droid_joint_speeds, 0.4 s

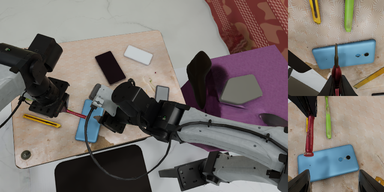R joints 50 82 49 -9 -3 -4, 252 0 139, 44 59 -68, 82 -58 2, 56. L joints -30 107 90 -74 11 -87, 284 111 126, -11 -16 -98, 84 -54 -1, 8. Camera 62 1 728, 33 -21 -92, -25 -96 14

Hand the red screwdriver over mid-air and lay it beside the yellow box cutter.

[-0.49, 0.34, 0.43, -0.44, -0.13, -0.46, 0.19, 0.52, -0.35, -0.99, 0.53, 0.00, 0.41, 1.00]
